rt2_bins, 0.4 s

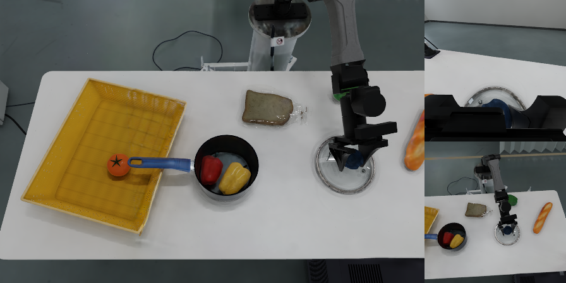R 642 93 42, 85 13 -50, 15 -99 0, 57. Camera 904 -319 853, -40 3 -91, 6 100 0

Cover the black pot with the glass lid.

0 124 60 207 129 117 99 199
